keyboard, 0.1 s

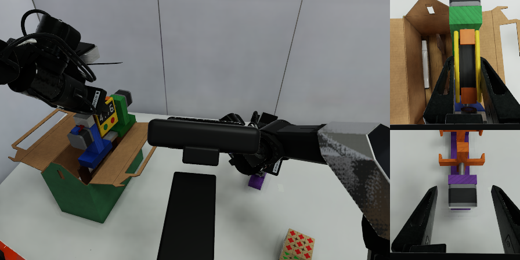R 169 474 473, 36 64 68, 89 0 -46, 56. L -211 319 471, 23 74 63, 94 -1 -34, 24. Camera 593, 0 63 78, 100 0 0

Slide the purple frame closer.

L> a3 f2 w1 x24
